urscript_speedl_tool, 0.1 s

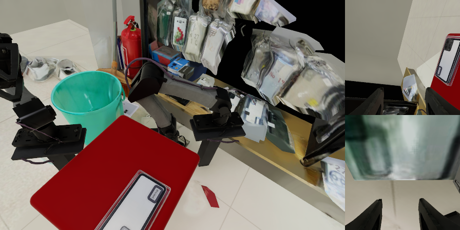R 83 818 440, 18 97 -14, 60 0 80, 37. L -265 222 246, 71 15 -68, -30 95 -10, 40. Camera 861, 7 74 67, 100 -9 0

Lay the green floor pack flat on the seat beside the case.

speedl(in_tool([0.002, 0.004, 0.053, -0.05, -0.07, 0.03]), a=5) # right
rq_move(151) # right
speedl(in_tool([0.000, 0.000, 0.000, 0.00, 0.00, 0.00]), a=5) # left
rq_move(141) # left
